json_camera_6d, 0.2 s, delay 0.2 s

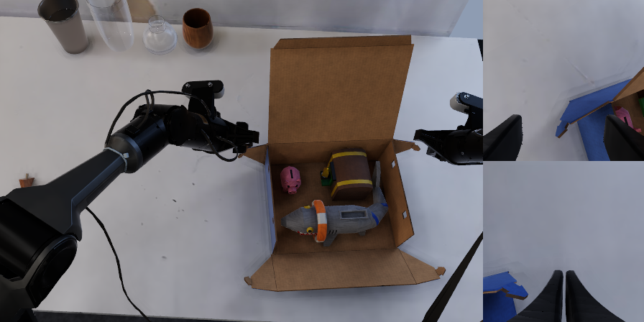R 392 -23 886, -15 4 99, 94 30 13, 2. L -17 -42 836, 44 7 90, 89 6 -44, 61. Camera 857, 2 -44 -90
{"right": {"position": [0.392, -0.023, 0.886], "rotation": [0.293, -0.953, 0.081, 0.944, 0.302, 0.133], "gripper": 0.002}, "left": {"position": [-0.017, -0.042, 0.836], "rotation": [0.085, -0.996, 0.031, 0.894, 0.062, -0.443], "gripper": 0.061}}

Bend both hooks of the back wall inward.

{"right": {"position": [0.384, -0.025, 0.889], "rotation": [0.291, -0.954, 0.073, 0.943, 0.299, 0.145], "gripper": 0.002}, "left": {"position": [-0.035, -0.029, 0.846], "rotation": [-0.193, -0.979, 0.058, 0.956, -0.201, -0.215], "gripper": 0.060}}
